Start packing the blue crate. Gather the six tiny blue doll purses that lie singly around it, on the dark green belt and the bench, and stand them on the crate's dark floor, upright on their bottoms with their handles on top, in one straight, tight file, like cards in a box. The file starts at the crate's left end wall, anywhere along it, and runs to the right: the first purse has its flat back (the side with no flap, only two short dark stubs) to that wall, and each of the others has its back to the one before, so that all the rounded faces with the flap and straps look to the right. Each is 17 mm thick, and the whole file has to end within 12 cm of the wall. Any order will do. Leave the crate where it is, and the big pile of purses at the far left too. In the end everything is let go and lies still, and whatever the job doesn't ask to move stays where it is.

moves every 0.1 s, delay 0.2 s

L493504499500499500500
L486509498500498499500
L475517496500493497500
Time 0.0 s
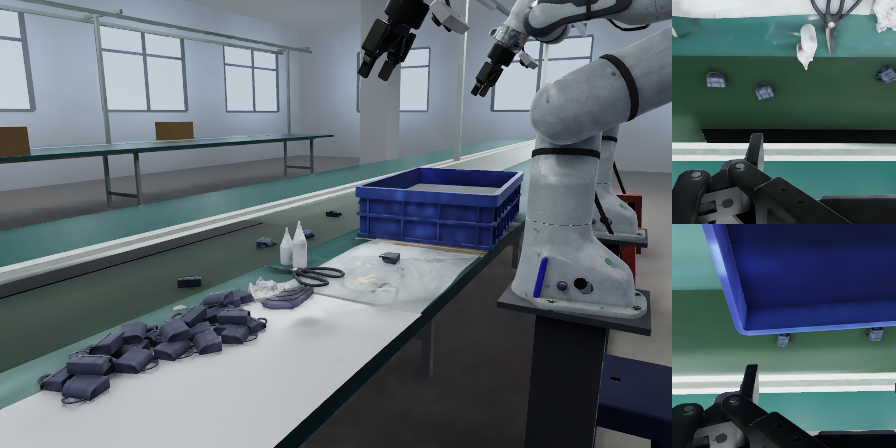C513 R612491660458587525448499415088e732446569 L517488502457587524452500413089e654447438

L465523495501488494500
L455533493500479491500
L448538492500472488500
L441542493499466486500
L436545494497463485500
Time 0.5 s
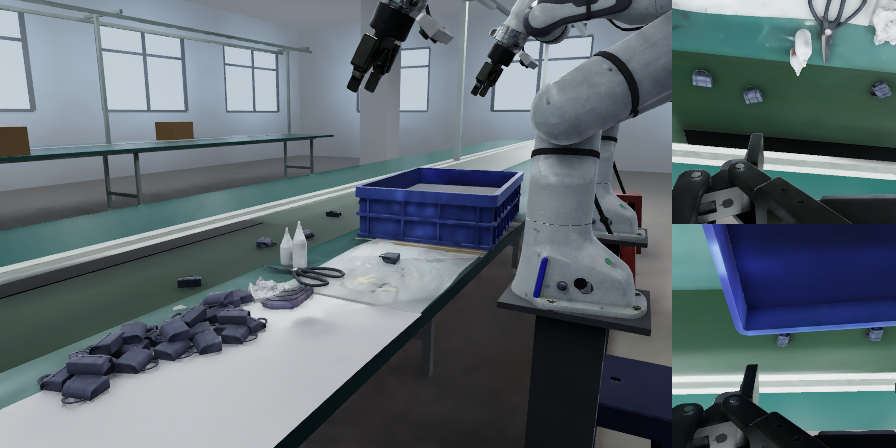C513 R612491660458587525448499415088e732446569 L510496500460589521463505407089e647439443

L433547496496461486500
L432548497496460487500
L432549497495460489500
L432549495494460491500
L432548494493460493500
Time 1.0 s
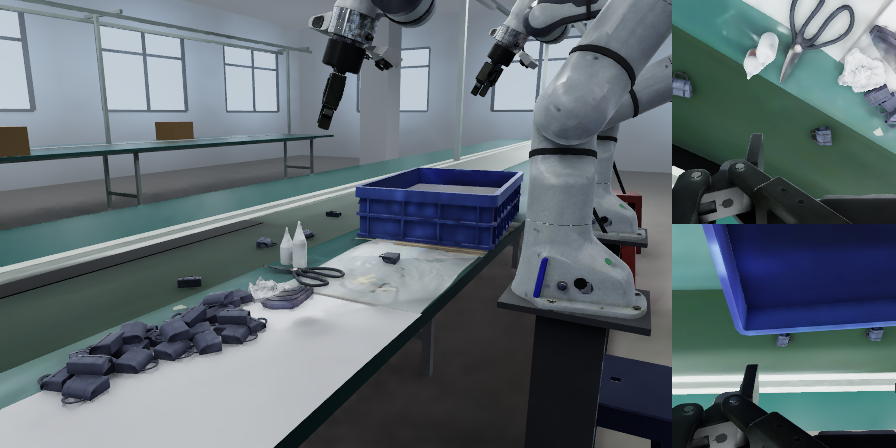C513 R612491660458587525448499415088e732446569 L491513497471596503511506401089e621423462

L432548494493460495500
L434548494492460496500
L435548493490460497500
L436548493489460499500
L435548494488460500500
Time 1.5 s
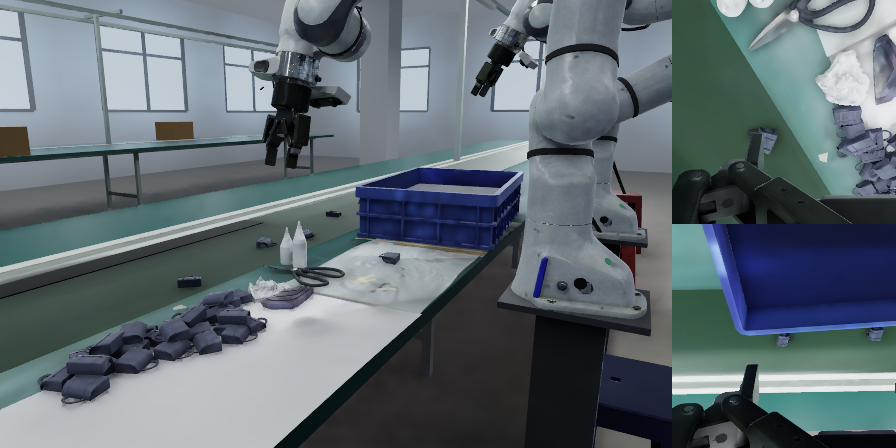C513 R612491660458587525448499415088e732446569 L470533495484597485559497419089e586422475

L436548495487460502500
L436548495486461503500
L437547495485463505500
L438545494484465506500
L442542494483468507500
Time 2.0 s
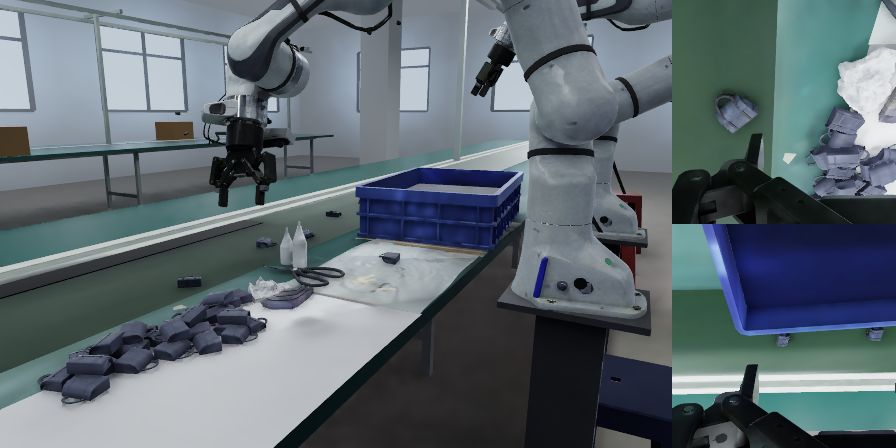C513 R612491660458587525448499415088e732446569 L451552492497594467591489460089e555436482

L445538494483470508500
L451533494484474508500
L456529494485477508500
L464524495488481507500
L469520496490484507500
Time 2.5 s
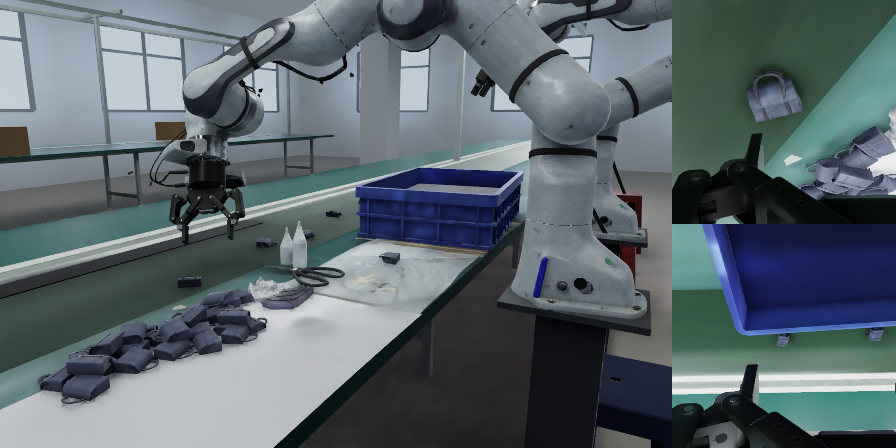C513 R612491660458587525448499415088e732446569 L435569490508588452600492501089e535461491

L477514498492488505500
L483508499494491504500
L489502501496494503500
L493498503498496502500
L497496503499497501500
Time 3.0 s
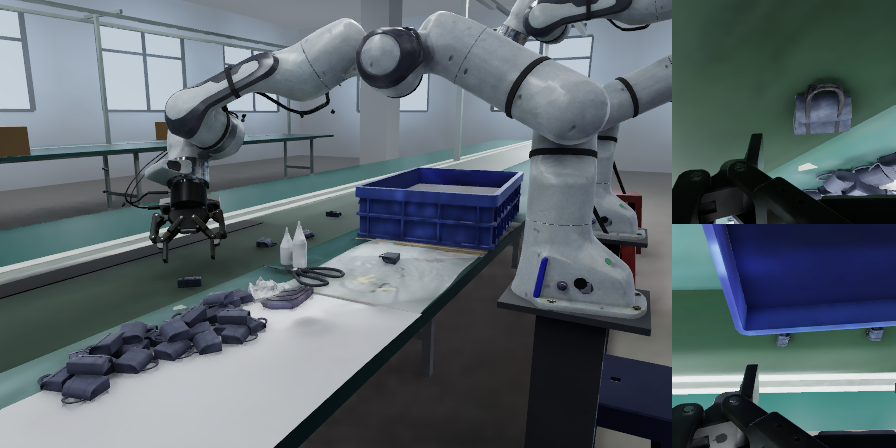C513 R612491660458587525448499415088e732446569 L427577488511583445599498517089e527480495

L499495503
L500496503
L500497502
L500498502
hold
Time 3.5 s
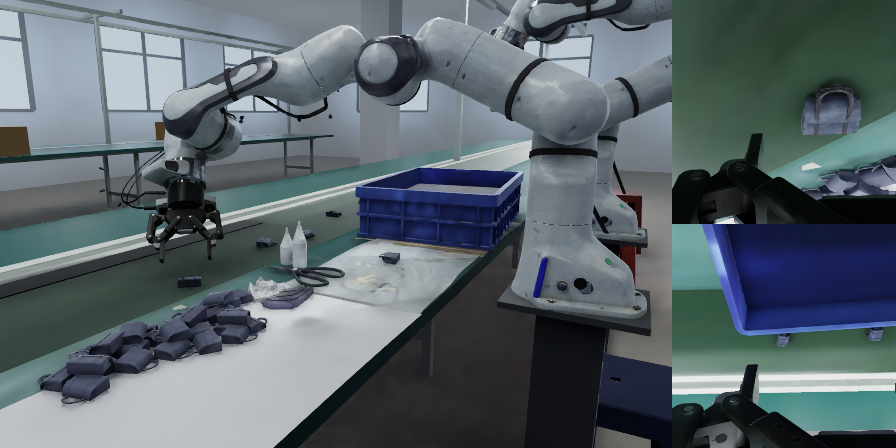C513 R612491660458587525448499415088e732446569 L425577488511582444598500519089e527484495

hold
hold
hold
hold
hold
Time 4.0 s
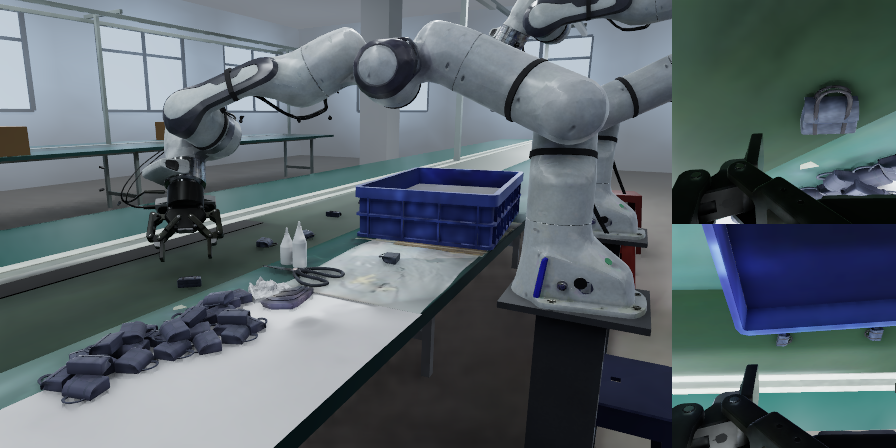C513 R612491660458587525448499415088e732446569 L425576488512582444598500520089e526485496

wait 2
L503504497500500500482
L506508493500500500482
L508513490500500500482
L509516488
L507516488
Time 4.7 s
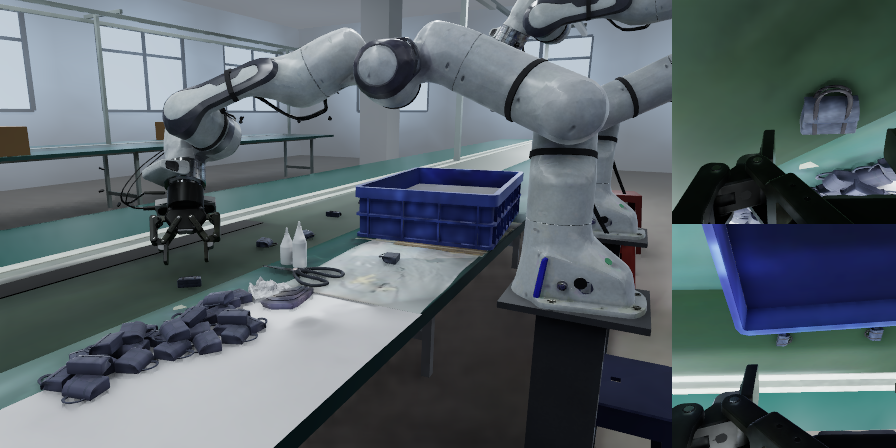C513 R612491660458587525448499415088e732446569 L425577488512582444598500520074e526485496

L506515489
L504510492
L503507494
L502503496
L502501498
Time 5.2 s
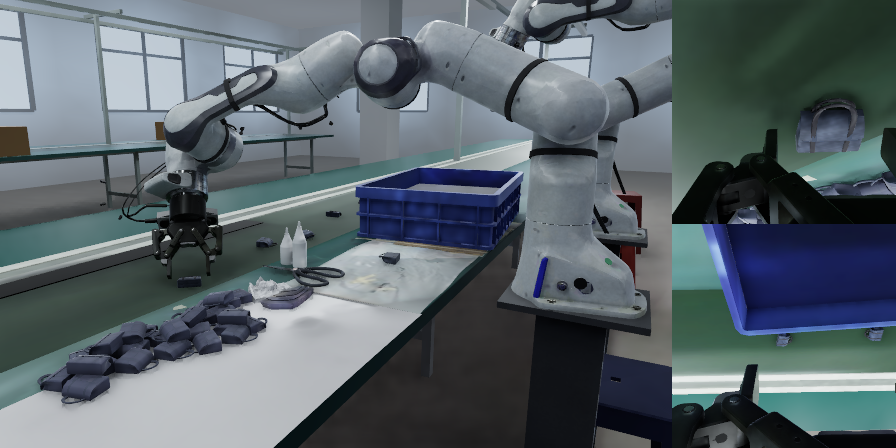C513 R612491660458587525448499415088e732446569 L428583484513581443598499521070e526485496

L501501498
L501500498
L501500498
L503500498
L504499498
